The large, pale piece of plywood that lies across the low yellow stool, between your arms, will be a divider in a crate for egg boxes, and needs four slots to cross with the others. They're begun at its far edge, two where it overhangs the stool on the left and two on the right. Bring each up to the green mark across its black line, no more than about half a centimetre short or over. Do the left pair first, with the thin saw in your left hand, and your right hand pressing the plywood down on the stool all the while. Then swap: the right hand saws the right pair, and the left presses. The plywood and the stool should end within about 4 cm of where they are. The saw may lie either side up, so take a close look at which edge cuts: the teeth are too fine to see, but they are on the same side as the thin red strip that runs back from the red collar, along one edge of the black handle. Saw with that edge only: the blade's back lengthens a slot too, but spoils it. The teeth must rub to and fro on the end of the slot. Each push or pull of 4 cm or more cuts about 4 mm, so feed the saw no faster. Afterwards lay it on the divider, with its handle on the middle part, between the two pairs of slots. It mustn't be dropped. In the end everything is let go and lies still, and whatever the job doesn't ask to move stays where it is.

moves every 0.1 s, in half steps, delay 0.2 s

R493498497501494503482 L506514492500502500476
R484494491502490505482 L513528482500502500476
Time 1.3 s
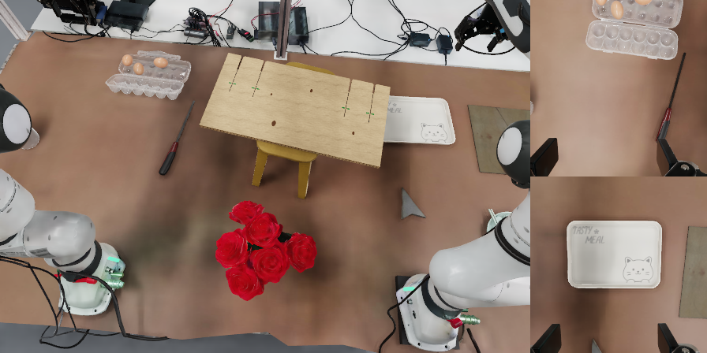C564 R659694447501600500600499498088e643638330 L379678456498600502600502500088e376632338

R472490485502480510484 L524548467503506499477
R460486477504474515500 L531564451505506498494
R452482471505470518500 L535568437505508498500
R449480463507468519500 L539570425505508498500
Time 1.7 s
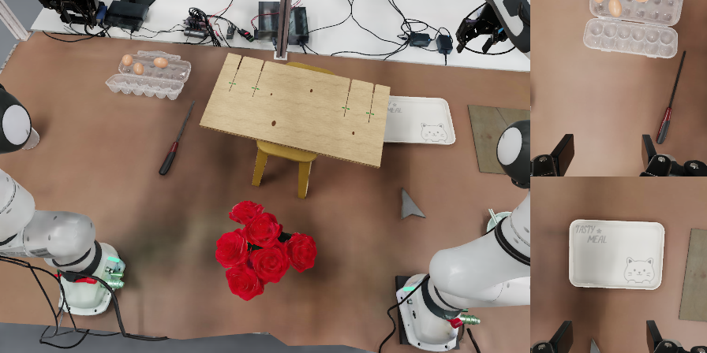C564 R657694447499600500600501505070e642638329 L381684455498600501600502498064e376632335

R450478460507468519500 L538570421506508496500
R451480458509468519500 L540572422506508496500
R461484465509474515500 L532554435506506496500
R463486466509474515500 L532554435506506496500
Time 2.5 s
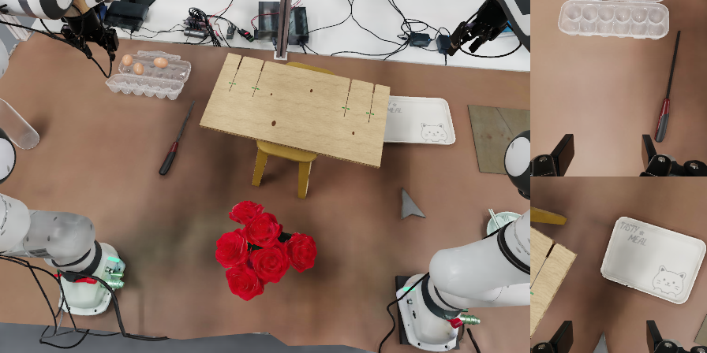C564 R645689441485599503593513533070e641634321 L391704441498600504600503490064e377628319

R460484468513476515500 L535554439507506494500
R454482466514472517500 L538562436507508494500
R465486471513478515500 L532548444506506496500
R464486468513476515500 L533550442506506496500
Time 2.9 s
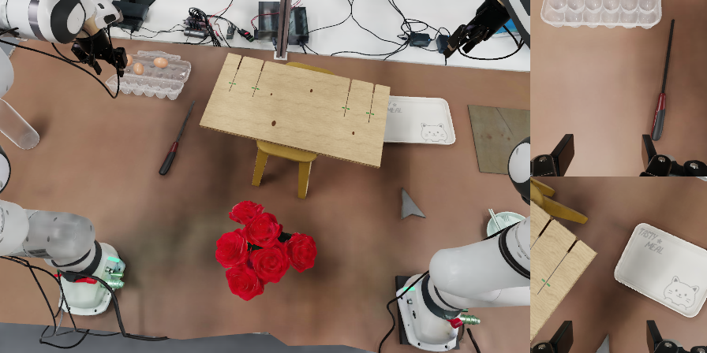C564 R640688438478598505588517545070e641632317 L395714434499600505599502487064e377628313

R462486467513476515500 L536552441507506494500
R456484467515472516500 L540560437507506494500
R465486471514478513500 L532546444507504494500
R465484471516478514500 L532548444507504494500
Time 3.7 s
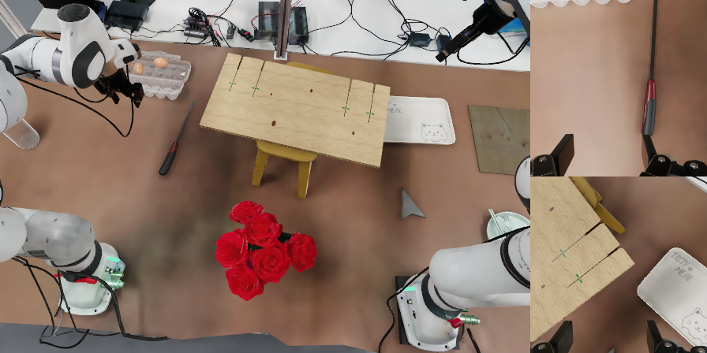C564 R630684433466594507572521566070e640630309 L404732421500600508598501480064e377628305

R460484471518478513500 L534548445507504494500
R457484469519474515500 L538556440507504494500
R465486471517480512500 L530544448507504494500
R463484470518478513500 L529546445506504496500
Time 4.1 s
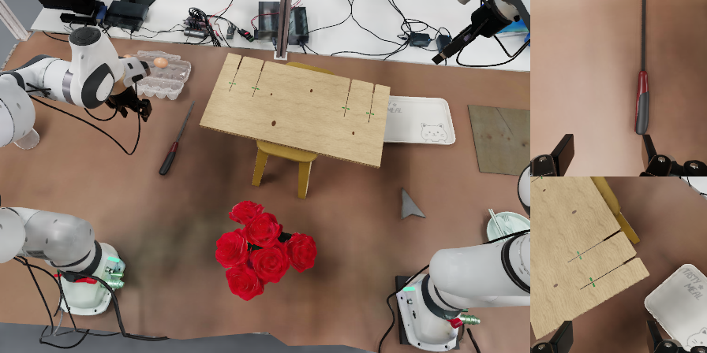C564 R625682430460591509562520575070e639629305 L408742415501600509597501477064e377628303

R457484469520476514500 L531548446506504496500
R451482467524474515500 L535552443507504494500
R464486473519482511500 L527536455506502496500
R458484467523478513500 L522530462506502496500
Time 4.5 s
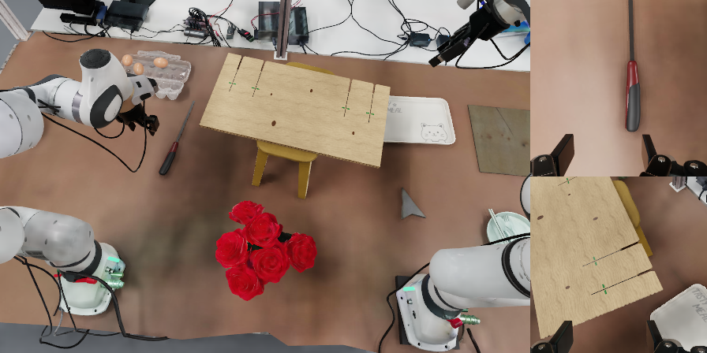C564 R620680427453588510552518584070e639628301 L413751408502599510596501473064e377628302

R450482466524476515500 L519522469506500496500
R451482469524476515500 L516516474506500496500
R455484468523480513500 L514508480
R460484471521482512500 L509500484
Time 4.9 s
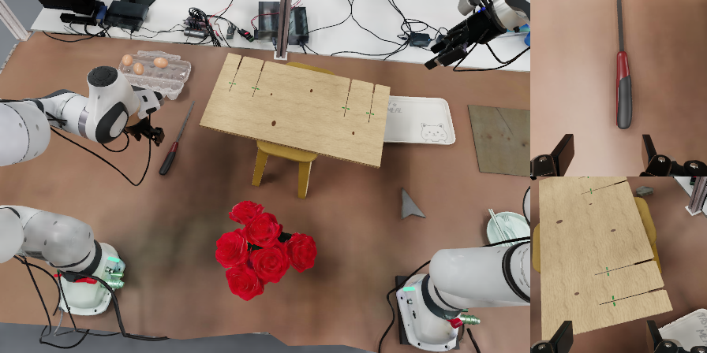C564 R614678424447584511540513591070e638628297 L415756404502599512596501472064e377628302

R466486473519484511500 L509494491
R470486475517486510500 L508490493
R474488479516490509500 L507490494
R479490484514492508500 L508490493
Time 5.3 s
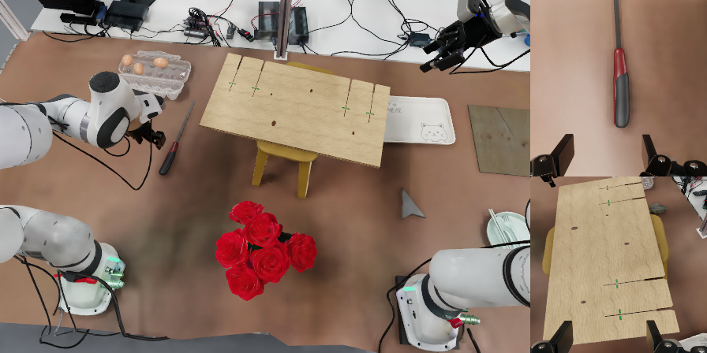C564 R609677421443581512531508595070e637627293 L415757403502599512596501471064e377628302

R481490485514494508500 L505490494
R479488484514492508500 L501492494
R480488482514492508500 L498494495
R483488484512494508500 L497496497
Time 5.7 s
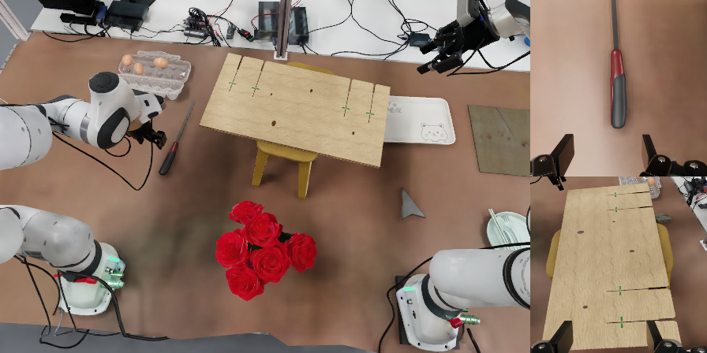C564 R607676420440579513527504596070e637627291 L417757403504599513596500472064e377629301

R488490488508498506500
R492492490506500505500
R493492492506500505500
R493492492506500505500
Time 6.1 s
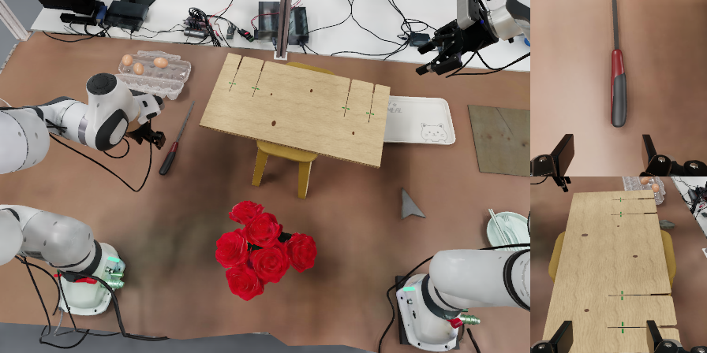C564 R606676419439578513524503597070e637627290 L416756402504599514596500472064e377629299

R493492492506500505500
R494494493505500502500
R497496492
R498498495
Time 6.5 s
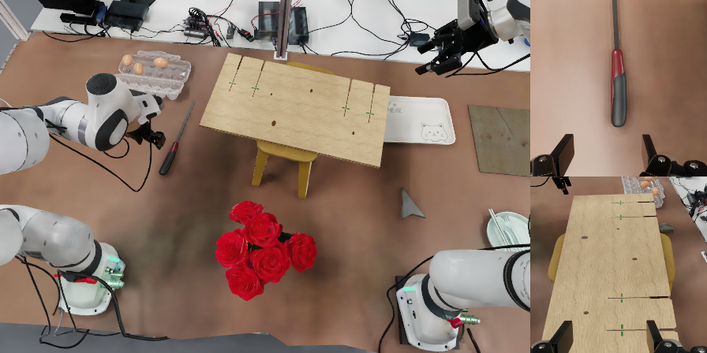C564 R605675418438577515524501597070e637627289 L416756402504599514596500472064e377629299

hold
hold
R500502504
R500502504
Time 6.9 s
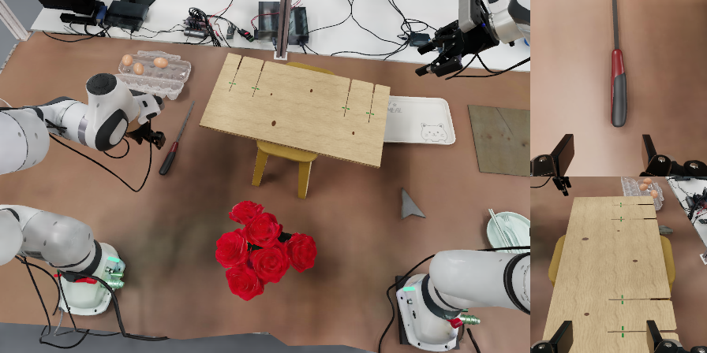C564 R605675417438577516524500597070e637627287 L416756402504599514596500472064e377629299

R500500504
R500500504
R500500504
R500500504
R500500504
R500500504 L505518509
R500500504 L508534517
R500500504 L512558527
R500500504 L514580537
R500500504 L511586543
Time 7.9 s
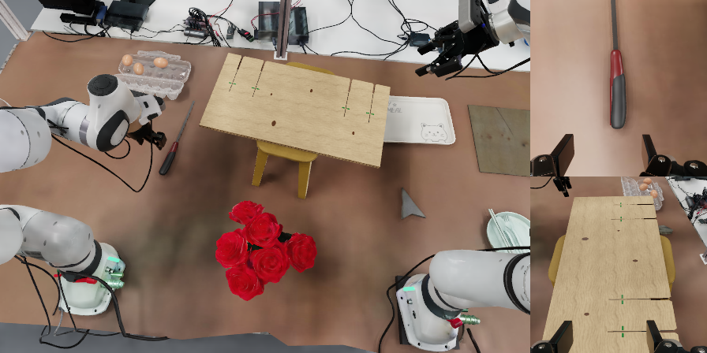C564 R605675417438577516524500597070e637627287 L417759403504599514596500472064e378629304

R498498504 L509592548
R498498504 L508592554
L510588555
L511590553
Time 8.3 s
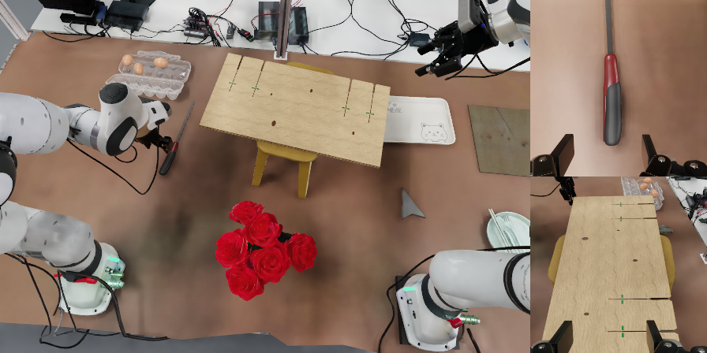C564 R605675417438577516524500597070e637627287 L420773408504599514596499473064e382629321

L511590549
L509582544
L503574537
L497562530
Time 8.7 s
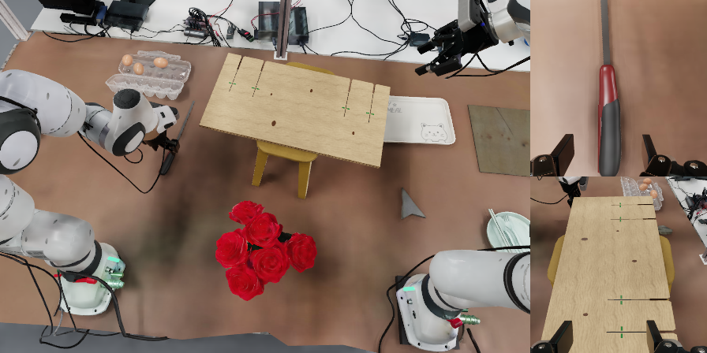C564 R605675418438577516524500597070e637627288 L422784412504599513596500473064e384633337

L498550523
L500538520
L500524515
L498518514
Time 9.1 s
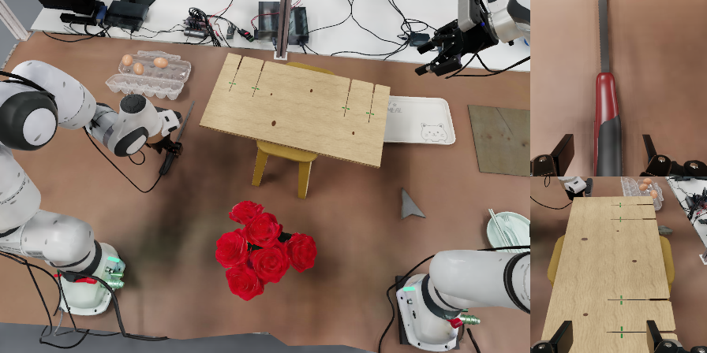C564 R605675418438577516524500597070e637627288 L422793414505599512596499474064e385637348

L496514514
L496516514
L496518514
L497514512
